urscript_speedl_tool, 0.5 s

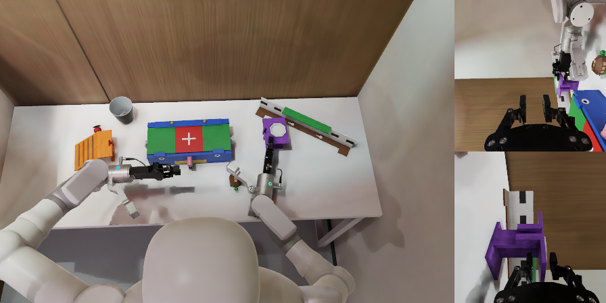R 170 1153 586, 17 0 99, 0 -100 0, 24. L -149 1021 420, 100 0 8, 0 100 0, 23. Camera 1228, 1 90 43, 100 -1 0

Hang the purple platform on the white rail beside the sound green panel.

speedl(in_tool([0.000, 0.001, 0.012, 0.00, 0.00, 0.01]), a=5) # right
rq_move(255) # right
speedl(in_tool([0.000, 0.000, 0.000, 0.00, 0.00, 0.00]), a=5) # left
rq_move(167) # left
